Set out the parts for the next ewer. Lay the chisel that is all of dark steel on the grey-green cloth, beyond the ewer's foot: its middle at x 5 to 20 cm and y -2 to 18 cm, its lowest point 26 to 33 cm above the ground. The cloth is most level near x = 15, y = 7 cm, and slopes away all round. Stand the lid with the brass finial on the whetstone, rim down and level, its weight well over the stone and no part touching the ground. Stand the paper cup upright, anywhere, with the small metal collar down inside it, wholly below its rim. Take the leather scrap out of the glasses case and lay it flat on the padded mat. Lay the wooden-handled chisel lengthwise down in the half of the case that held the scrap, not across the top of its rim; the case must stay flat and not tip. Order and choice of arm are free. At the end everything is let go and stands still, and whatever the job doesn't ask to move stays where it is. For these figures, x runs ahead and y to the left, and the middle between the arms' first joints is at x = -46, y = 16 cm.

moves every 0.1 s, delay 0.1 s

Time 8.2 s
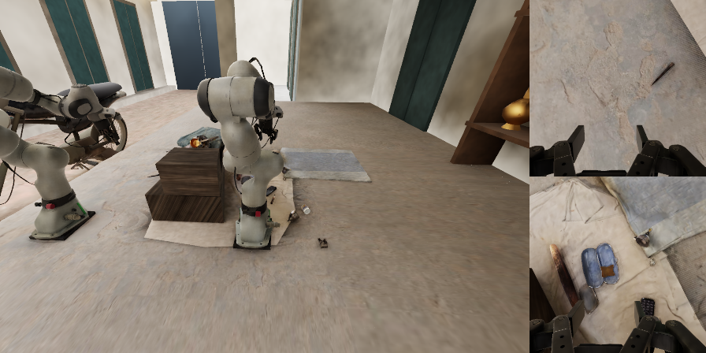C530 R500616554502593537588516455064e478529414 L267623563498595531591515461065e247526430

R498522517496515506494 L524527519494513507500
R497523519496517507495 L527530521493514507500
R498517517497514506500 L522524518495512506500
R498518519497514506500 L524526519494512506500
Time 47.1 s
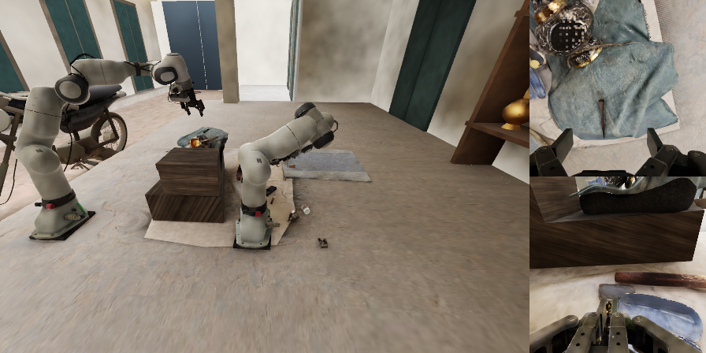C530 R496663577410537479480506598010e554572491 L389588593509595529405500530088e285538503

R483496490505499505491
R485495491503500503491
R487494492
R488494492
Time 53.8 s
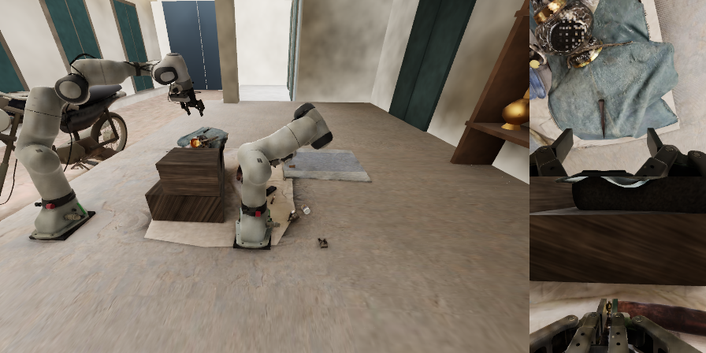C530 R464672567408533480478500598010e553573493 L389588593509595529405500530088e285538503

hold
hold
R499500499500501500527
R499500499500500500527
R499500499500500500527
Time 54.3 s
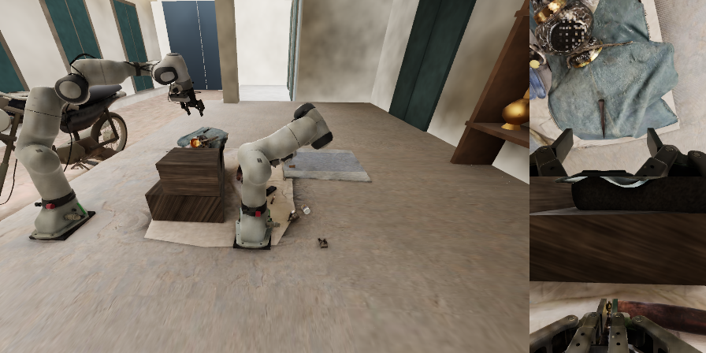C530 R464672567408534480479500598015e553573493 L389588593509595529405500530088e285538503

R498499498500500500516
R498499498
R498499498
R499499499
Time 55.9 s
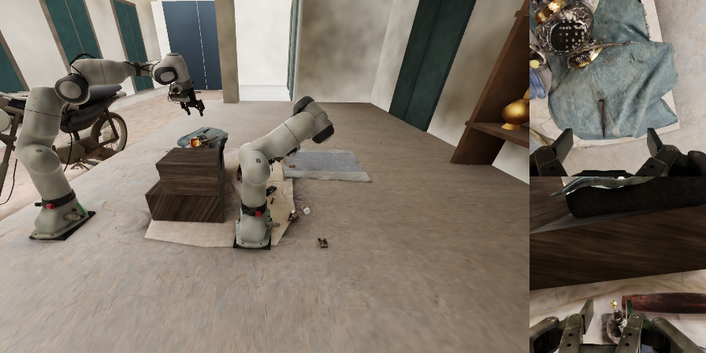C530 R472665567411541479485518597044e551564488 L389588593509595529405500530088e285538503

R517492476478507483500
R519494475478508482508
R520494475479509482500
R520494475479510482508
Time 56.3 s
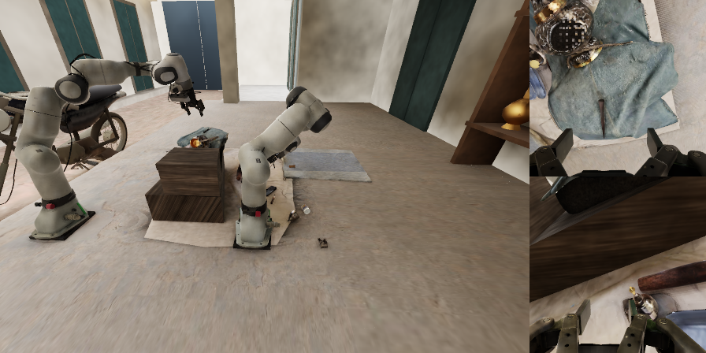C530 R476664560418551475497540592052e544552486 L389588593509595529405500530088e285538503

R519493476480510482500
R519493476481511482508
R519493477481511482500
R519493477482511481506
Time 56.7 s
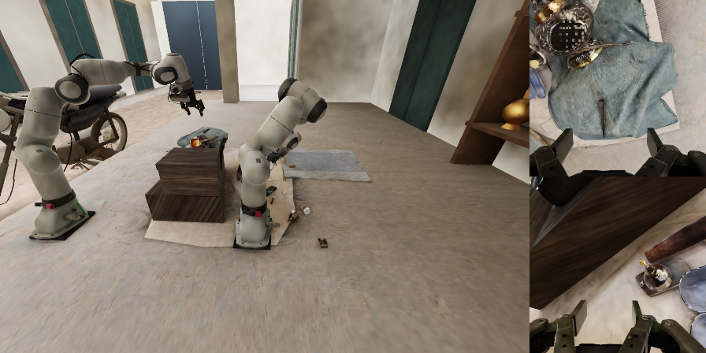C530 R482665553425560472515556581060e536543484 L389588593509595529405500530088e285538503

R518493478482512481500
R518493478483512481500
R517493478484512481500
R518493479484513480500
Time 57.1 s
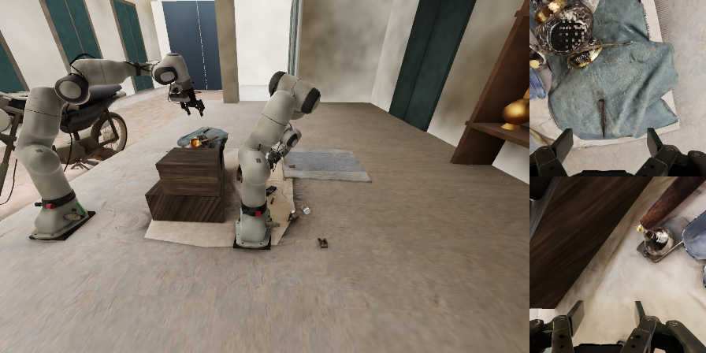C530 R488666545434568469535566567064e527535482 L389588593509595529405500530088e285538503

R518493479485513480500
R518493480486513479500
R518494480487513479500
R519495480487513479500
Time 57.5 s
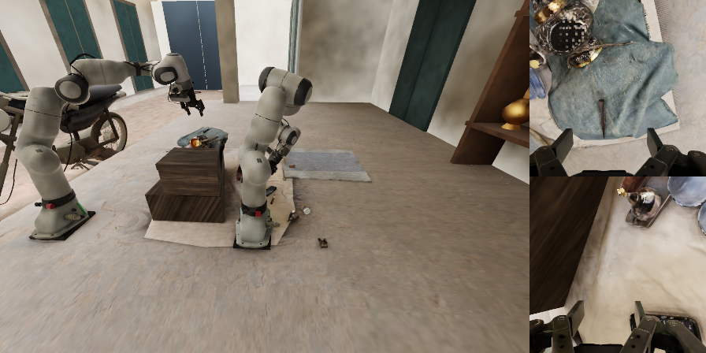C530 R492666537442574465556567549064e517529480 L389588593509595529405500530088e285538503

R520496481488514478500
R521497481489513478500
R522497480489513477500
R523497480490513477500
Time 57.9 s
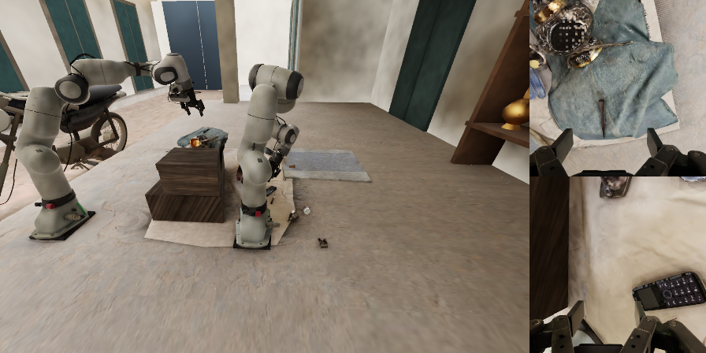C530 R497667530451579462575560529064e508525477 L389588593509595529405500530088e285538503

R523497481490513476500
R522497481491513476500
R522497482491513476500
R521498483492513476500
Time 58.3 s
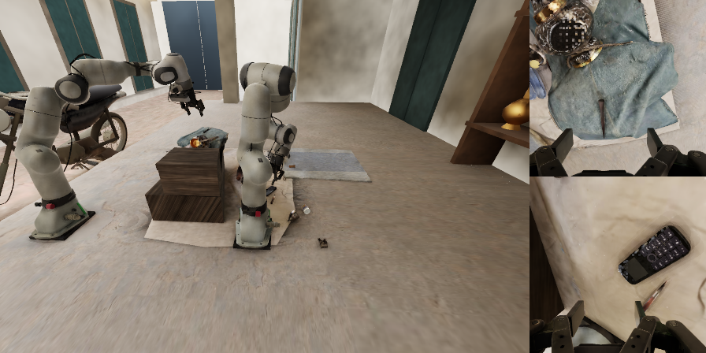C530 R502668523462583459589545509064e500522475 L389588593509595529405500530088e285538503

R521498484493512477500
R516496491496508483500
R515496493497507484500
R514496496498507485500
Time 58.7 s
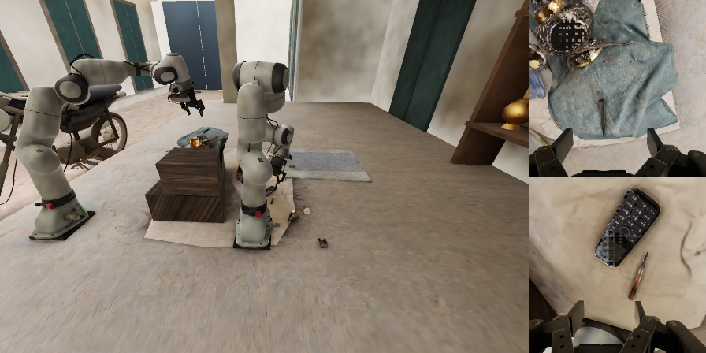C530 R506670516473586456596527493064e494521473 L389588593509595529405500530088e285538503

R514496497498506485500
R512495499498504488500
R510496500498504488500
R510496502499505488500
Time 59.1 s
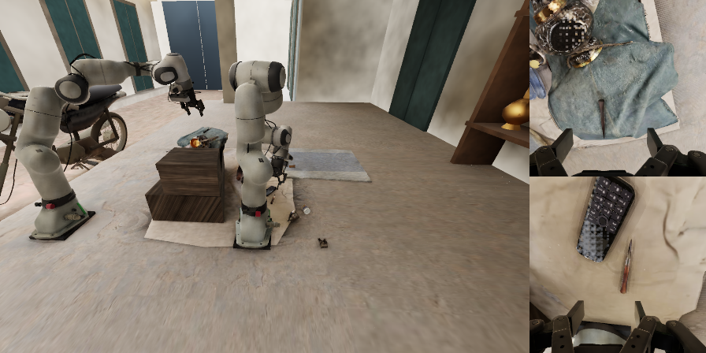C530 R508671513479587455598515484064e491521472 L389588593509595529405500530088e285538503

R509498502499505487500
R509498502499505487500
R507496504499502490500
R506494506500500493500
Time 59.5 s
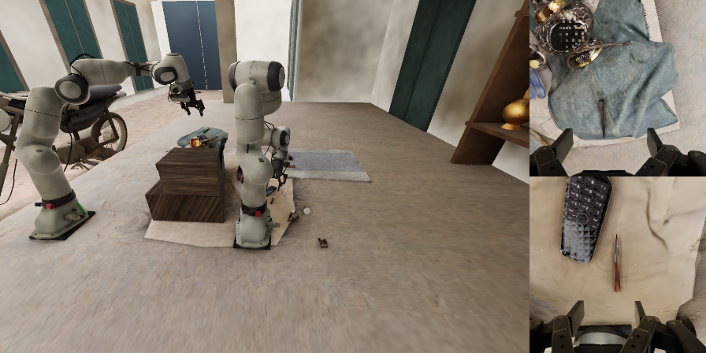C530 R510672511484587454597505476064e491520472 L389588593509595529405500530088e285538503

R505492509501498495500
R505492510502497496500
R505492510502497496500
R505492509502497496500
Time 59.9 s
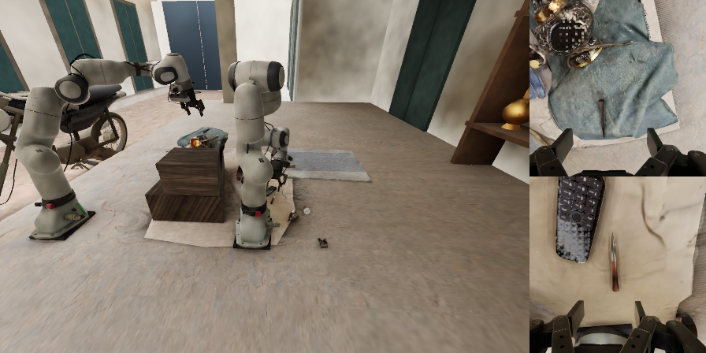C530 R510673510485587454597503474064e490520471 L389588593509595529405500530088e285538503

R505493508501497497500
R504494506501498498500
R503496504
R501498502
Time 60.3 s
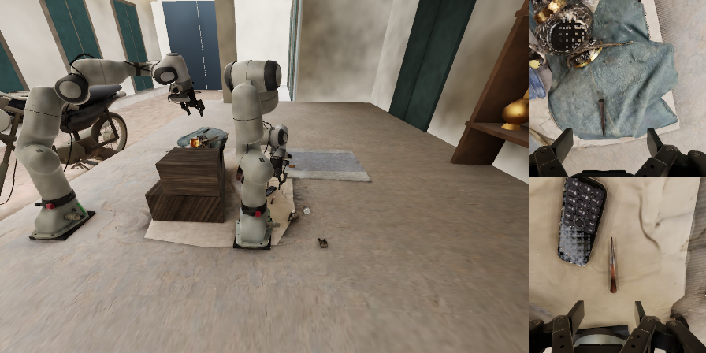C530 R511671512490589455597499477064e487520470 L389588593509595529405500530088e285538503

hold
hold
hold
R498501500
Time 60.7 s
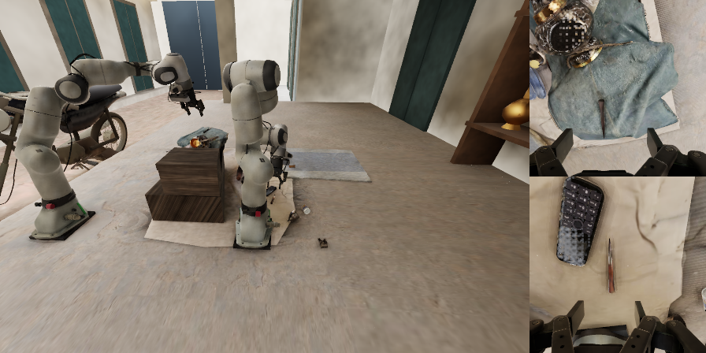C530 R512670512490589455597499477064e486520470 L389588593509595529405500530088e285538503

R497501501
R497501501
R497501502
R498501502
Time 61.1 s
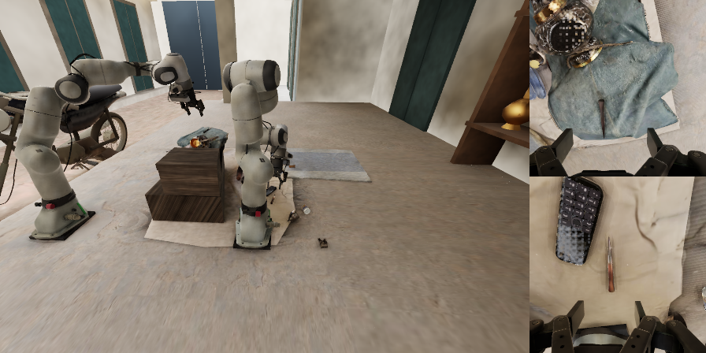C530 R511670512490589455597499477064e487520470 L389588593509595529405500530088e285538503

R498501502
R498501502
R498502501
R498502501
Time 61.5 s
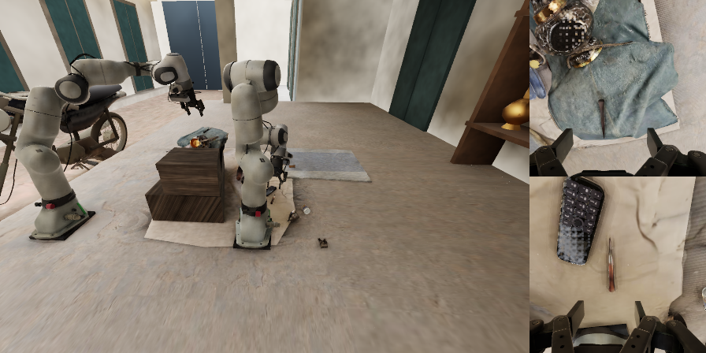C530 R511670512490588455597499477064e487520470 L389588593509595529405500530088e285538503

hold
hold
hold
hold
